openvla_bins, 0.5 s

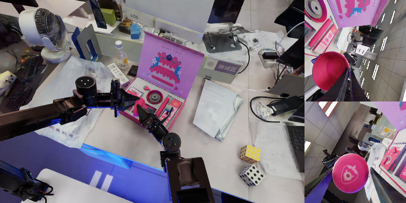R -48 29 635, -62 -76 18, 12 13 98, 82. L -58 -6 609, 96 -3 28, 18 -72 -67, 4. Camera 756, 0 -52 -85

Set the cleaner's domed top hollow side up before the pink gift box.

128 128 128 128 128 128 255 128 128 129 127 128 128 0
